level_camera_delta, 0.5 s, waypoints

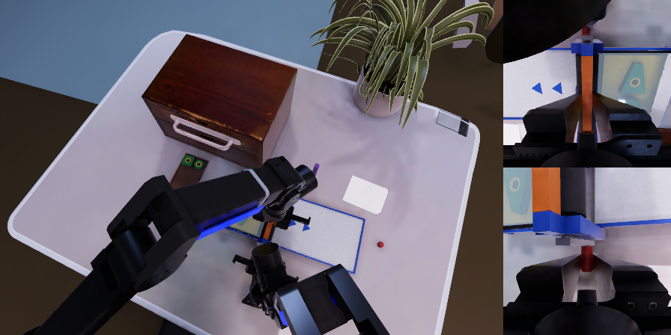R 9 780 67, -17 86 48, 88 35 -31, 14. L 38 707 152, 0 100 -1, -94 0 33, 13. Camera 803, -2 92 39, 100 2 0

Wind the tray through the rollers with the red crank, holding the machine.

R538456498506500500486 L487522492496500506487
